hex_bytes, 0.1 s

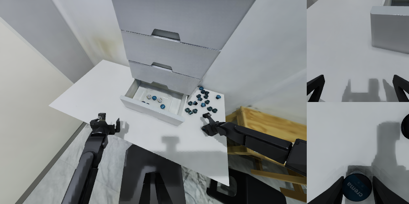R 400 630 159, -11 96 26, 92 0 39, 41. L -252 513 178, -9 54 84, 99 15 1, 99. Base. Camera 655, 2 86 51, 100 -3 0

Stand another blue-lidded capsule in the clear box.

800800800800800800ABF800800800800800800021800800800
